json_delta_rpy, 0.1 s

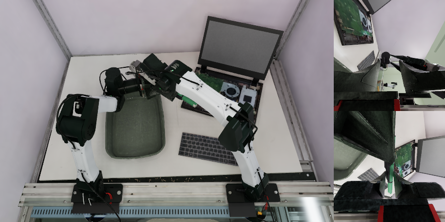R 354 -5 209, 53 3 -85, 71 -56 43, 24. L 386 51 203, 25 -97 0, -2 -1 100, 58. Camera -181 -3 958, 51 3 -86, 0 -100 -3

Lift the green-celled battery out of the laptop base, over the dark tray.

{"right": {"grip": 0.00}, "left": {"position": {"x": 1.7, "y": -2.7, "z": -0.8}, "rotation": {"roll": 0.2, "pitch": 0.0, "yaw": 0.0}, "grip": 0.64}}
